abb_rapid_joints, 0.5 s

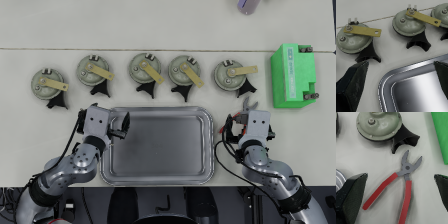R joints -8 -62 2 -36 103 42 -61, 280 -210 77, 76 -7 -65, -10 -99 -1, 77. L joints -26 54 -2 -38 -102 60 53, 299 128 121, 79 -24 -56, -30 -95 0, 77. Camera 150 0 915, 18 -1 -98, -2 -100 1
T_ROB_R: MoveAbsJ [-8.5,-62.3,1.9,-36.3,102.9,41.6,-60.5], vmax, fine, tool0;
T_ROB_R: g_MoveTo 77.4;
T_ROB_L: MoveAbsJ [-25.5,54.1,-2.0,-38.4,-102.3,60.3,53.0], vmax, fine, tool0;
T_ROB_L: g_MoveTo 77.0;

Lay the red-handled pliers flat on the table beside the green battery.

T_ROB_R: MoveAbsJ [-15.8,-41.5,16.8,-31.2,90.0,28.5,-86.2], vmax, fine, tool0;
T_ROB_R: g_MoveTo 77.3;
T_ROB_L: g_MoveTo 77.8;
